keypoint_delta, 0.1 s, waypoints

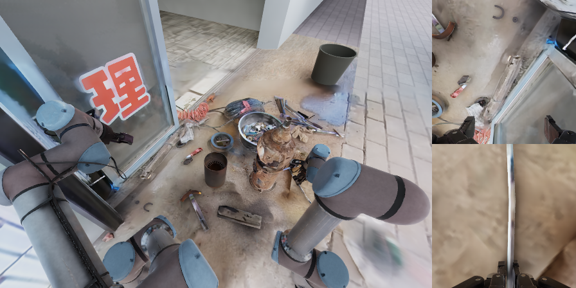R 528 965 545, 0 100 -1, -96 0 -28, 11. L -381 562 496, 2 87 49, -100 1 3, 87. Camera 981, 2 75 66, 100 -3 0

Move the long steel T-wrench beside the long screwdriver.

R508447519489500498512500501
